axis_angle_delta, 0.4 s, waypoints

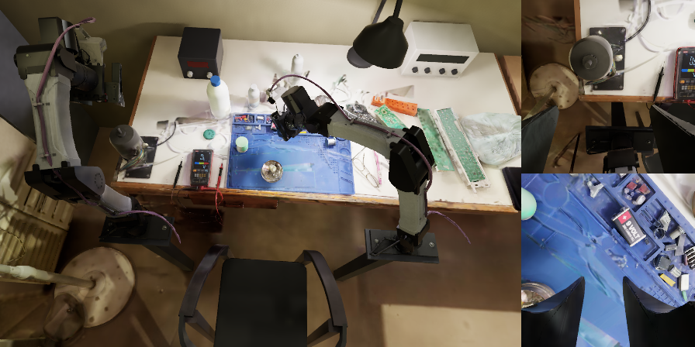R 343 -26 102, 46 46 -76, 73 -69 2, 37. L 271 477 306, 48 2 -88, 2 -100 -1, 87. Camera -238 25 984, 42 2 -91, 6 -100 1

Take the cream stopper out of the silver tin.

right position: -11.2 1.0 -0.1; rotation: -0.02 0.21 0.98 7.3; gripper: 3.7
left position: 0.0 0.0 0.0
